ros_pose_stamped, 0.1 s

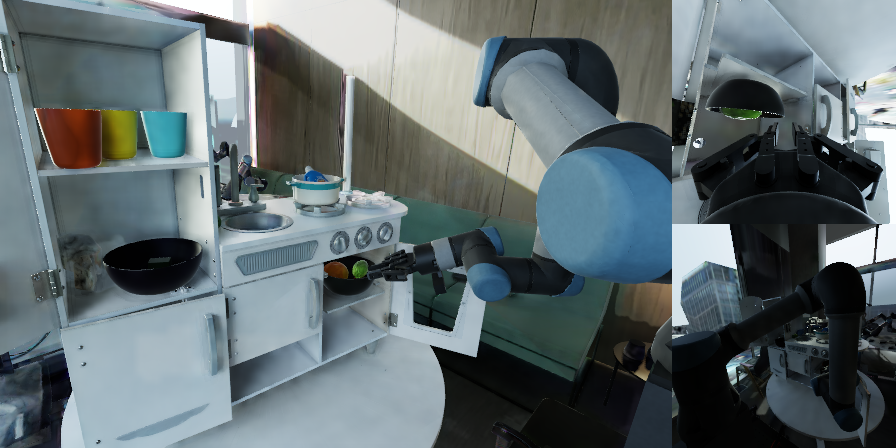R 611 -143 315, 75 54 -38, -61 79 -8, 23. Camera 61 507 692, 70 -65 -29, -67 -74 3
pose: {position: {x: 0.6107, y: -0.1434, z: 0.3152}, orientation: {x: -0.288, y: 0.778, z: 0.151, w: 0.538}}
gripper: {position: 0.0232}

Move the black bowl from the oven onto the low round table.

pose: {position: {x: 0.6403, y: -0.1246, z: 0.3053}, orientation: {x: -0.288, y: 0.779, z: 0.150, w: 0.537}}
gripper: {position: 0.0235}
